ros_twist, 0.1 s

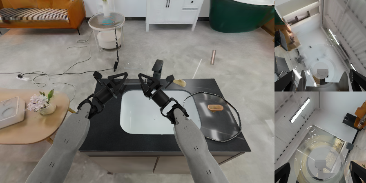R 579 44 248, 63 69 36, 50 0 -86, 89. L 585 110 246, 56 -76 32, -49 0 87, 81. Base. Head 0 50. Camera 161 61 664, 64 0 -77, 0 -100 0

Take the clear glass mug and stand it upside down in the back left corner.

right_twist: {linear: {x: 0.020, y: 0.042, z: 0.024}, angular: {x: 0.02, y: -0.01, z: 0.03}}
right_gripper: {position: 0.090}
left_twist: {linear: {x: 0.000, y: 0.000, z: 0.000}, angular: {x: 0.00, y: 0.00, z: 0.00}}
left_gripper: {position: 0.040}
cmd_vel: {linear: {x: 0.000, y: 0.000}, angular: {z: 0.00}}
head: {pan: 0.00, tilt: 0.00}
